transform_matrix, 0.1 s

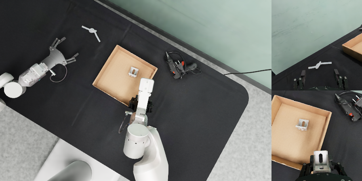R 545 -125 92, 47 17 -87, 33 -94 0, 35. L 577 232 82, 94 -30 -13, -33 -88 -35, 70. Camera 512 -116 889, 6 4 -100, 51 -86 0
right matrix: 0.818 0.331 0.471 0.545 0.286 -0.944 0.166 -0.125 0.499 -0.001 -0.866 0.092; gripper: 0.035
left matrix: 0.009 -0.328 0.945 0.577 -0.372 -0.878 -0.302 0.232 0.928 -0.349 -0.130 0.082; gripper: 0.070

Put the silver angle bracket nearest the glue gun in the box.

right matrix: 0.827 0.299 0.476 0.554 0.259 -0.954 0.150 -0.089 0.499 -0.001 -0.867 0.092; gripper: 0.000
